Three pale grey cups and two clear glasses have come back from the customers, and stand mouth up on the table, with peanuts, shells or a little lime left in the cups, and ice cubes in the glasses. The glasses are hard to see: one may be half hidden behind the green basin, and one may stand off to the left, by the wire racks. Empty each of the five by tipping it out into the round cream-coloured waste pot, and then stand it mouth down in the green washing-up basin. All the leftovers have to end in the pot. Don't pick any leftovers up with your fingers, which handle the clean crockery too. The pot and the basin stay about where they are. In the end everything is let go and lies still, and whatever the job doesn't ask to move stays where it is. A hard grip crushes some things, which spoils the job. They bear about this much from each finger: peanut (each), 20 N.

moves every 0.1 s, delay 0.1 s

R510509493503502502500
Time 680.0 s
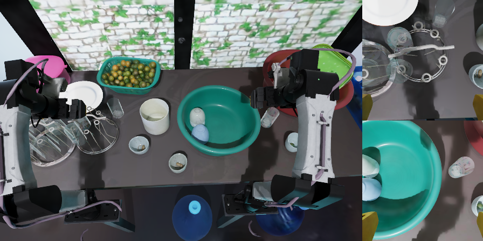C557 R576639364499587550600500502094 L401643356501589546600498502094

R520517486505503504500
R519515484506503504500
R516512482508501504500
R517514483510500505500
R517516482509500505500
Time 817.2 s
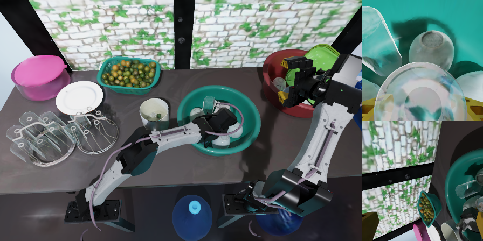C557 R584623376473550582513587452093 L543695385529561573593501462053

L499506500
L499506500
L499506500
L499505500
L500504500
L500503499
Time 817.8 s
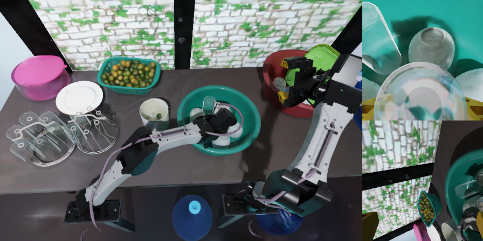C557 R584623376473550582513587452093 L543697385530562573592501462053

hold
hold
hold
hold
hold
L500499500500500500528
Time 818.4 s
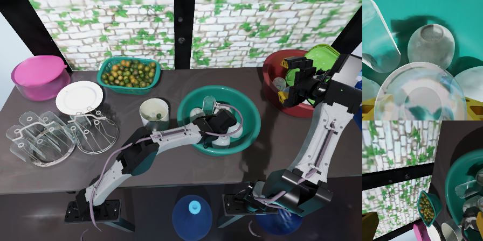C557 R584623376473550582513587452093 L543697384530562572592501462053

L500499500500500500528
L500499500500500500522
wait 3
L503474502502500496500
L505449503505500492500
L505430503505500492500
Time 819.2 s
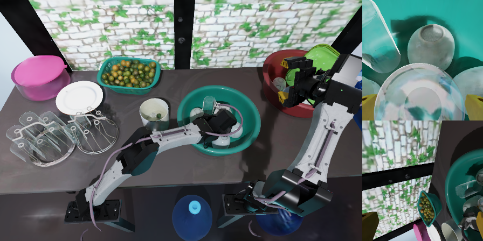C557 R584623376472550582513587452093 L543697384530562572592500462079

L502414501505500492500
L503423502505500491500
L493429498506500491500
L482439493504500493500
L470447488504500495500
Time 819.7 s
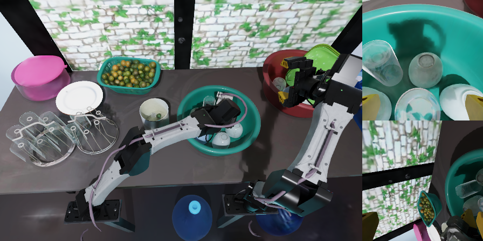C557 R584623376472550582513587452093 L543679384533559574592497462079

L464452488504500495500
L468463491503500496500
L465470492503500497500
L462475491503500497500
L462478489
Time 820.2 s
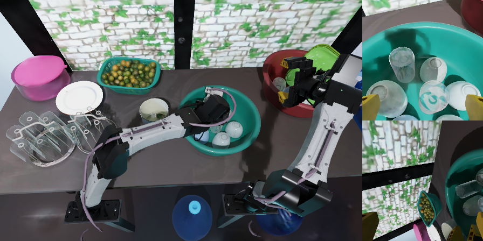C557 R584623376472550582513587452093 L532667380535554576592493462079

L461475489503501497500
L459474487504501496500
L459478487503501497500
L458480487503501498500
L460483488503502497500
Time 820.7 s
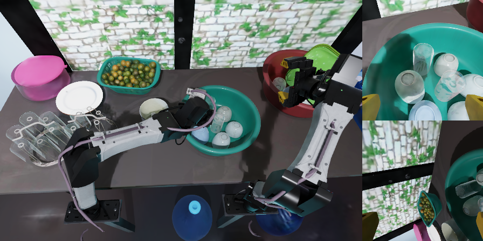C557 R584623376472550582513587452093 L516661375536551578592491463079

L463486488503502498500
L473488491502502499500
L478490492502502499500
L481492493
L480493494
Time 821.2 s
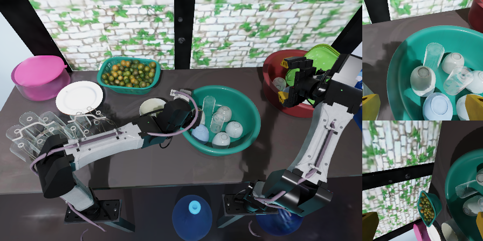C557 R584623376472550582513587452093 L504658371538548579592489463079

L483491495502502499500
L485491495
L487492495
L488493496502501499500
L488493496
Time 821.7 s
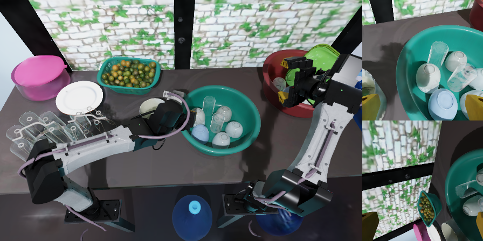C557 R584623376472550582513587452093 L499657370538547580592488463079

L487494496
L489494497
L492494499
L494495499
L495496499
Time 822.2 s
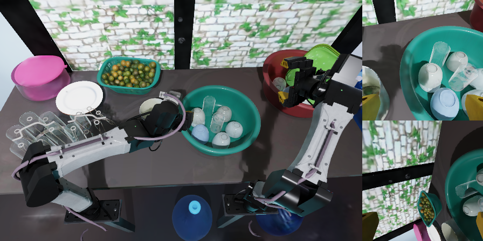C557 R584623376472550582513587452093 L497656369538546580592488463079

L495496499
L495495499
L497495499
L499497499
hold
hold
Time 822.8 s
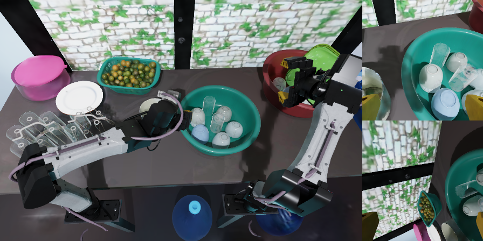C557 R584623376472550582513587452093 L496655369539545580592488462079

hold
hold
hold
hold
hold
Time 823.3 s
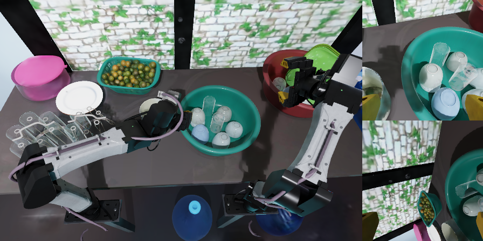C557 R584623376472550582513587452093 L496655369539546580592488462079

hold
hold
hold
hold
hold
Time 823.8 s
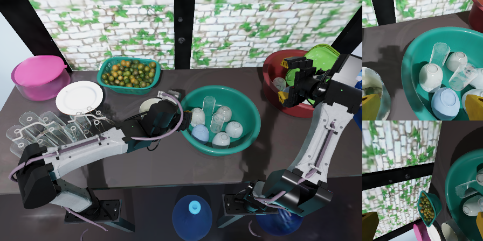C557 R584623376472550582513587452093 L496655369539546580592488462079

hold
hold
hold
